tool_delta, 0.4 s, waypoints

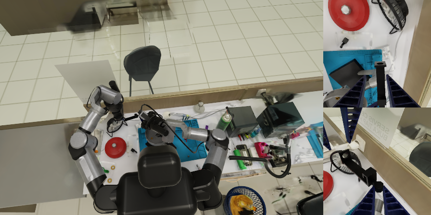R -167 1067 564, -70 42 58, 54 -22 81, 15. L -277 1043 542, 1 100 3, -15 -3 99, 36. Camera 1323, -2 86 51, 100 2 0

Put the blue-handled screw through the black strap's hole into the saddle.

R500500500500500500485 L509447492501501516501
